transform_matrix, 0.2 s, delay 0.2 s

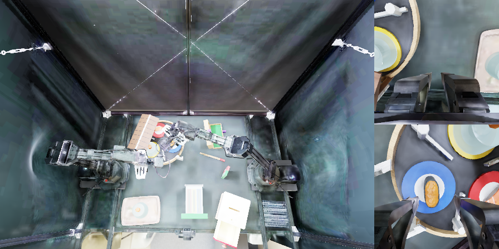R 170 98 158, -3 24 -97, 59 79 17, 48. L 1 242 181, 0 0 -100, -100 -7 0, 13. Camera -221 -1 1245, 42 1 -91, 1 -100 0
right matrix: -0.804 0.594 -0.026 0.170 0.573 0.785 0.236 0.098 0.161 0.175 -0.971 0.158; gripper: 0.048
left matrix: 0.065 -0.998 -0.005 0.001 -0.998 -0.065 0.000 0.242 -0.001 0.005 -1.000 0.181; gripper: 0.013

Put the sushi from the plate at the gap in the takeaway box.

right matrix: -0.802 0.596 -0.033 0.169 0.578 0.789 0.208 0.097 0.150 0.148 -0.978 0.131
left matrix: 0.065 -0.998 -0.005 0.001 -0.998 -0.065 0.000 0.242 -0.001 0.005 -1.000 0.182; gripper: 0.012
